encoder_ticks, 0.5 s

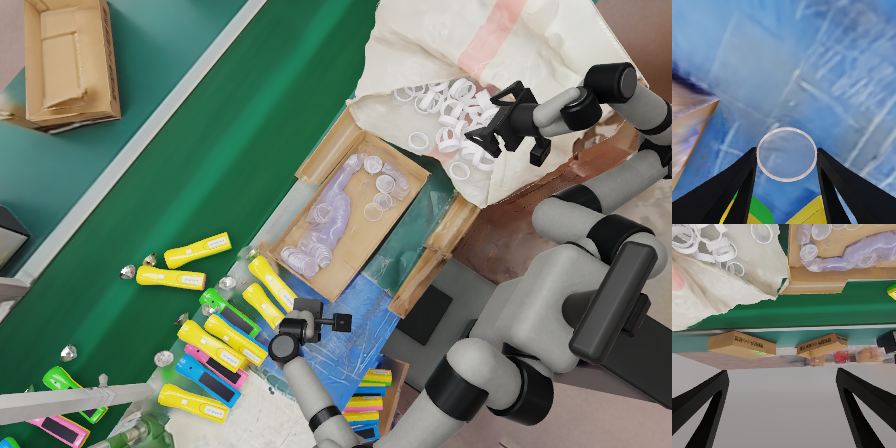R joints 51 79 120 -137 24 -66 -91, 276 -259 389, 65 -3 -76, 5 100 1, 89. L joints -24 62 -42 -100 -39 -39 -67, 353 246 13, -15 -8 -98, -49 87 0, 47. Camera 287 244 1298, 12 -18 -98, -83 -55 0
2625,2946,3417,495,2321,1298,1008,89,1770,2753,1574,913,1605,1604,1281,47

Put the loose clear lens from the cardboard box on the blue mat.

2625,2946,3417,495,2321,1298,1008,89,1769,2854,1545,824,1685,1743,1305,37
